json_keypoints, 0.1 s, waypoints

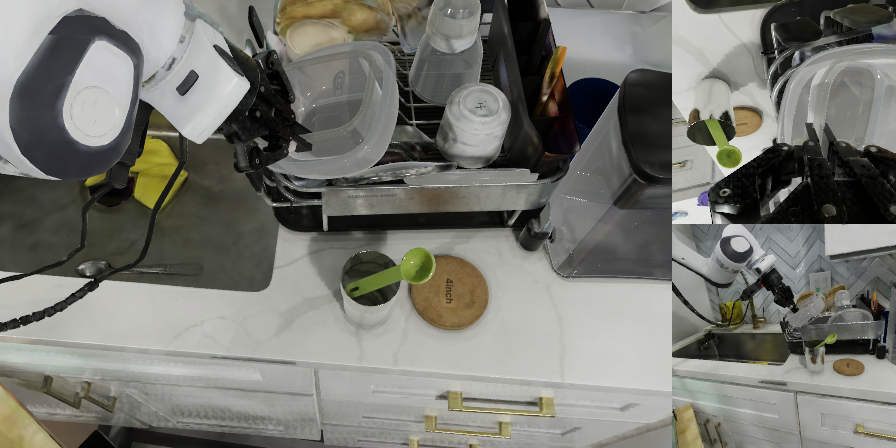R 578 6 430, 43 -32 -84, 82 52 22, 9. Camera 313 -261 963, 35 29 -89, 64 -77 1
{"arm": {"points": [526.3, 44.6, 530.8, 566.1, -1.4, 426.3, 590.0, 13.8, 432.8]}}

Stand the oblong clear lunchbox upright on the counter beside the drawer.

{"arm": {"points": [515.4, 56.5, 559.9, 559.0, 12.9, 456.5, 575.5, 23.3, 461.0]}}
